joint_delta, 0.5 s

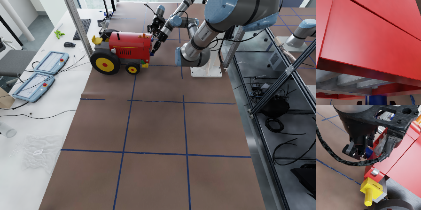R joints 40 -71 69 24 111 -21, 485 -222 141, 27 89 -37, 79 1 61, 30. L joints -15 -162 -66 -53 -59 -70, 457 -12 137, 53 59 -61, -5 -69 -72, 43. Camera 375 1114 1009, 2 -56 -83, -100 -3 0

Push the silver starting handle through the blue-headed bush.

R494365709213477863499 L482560261546354629501
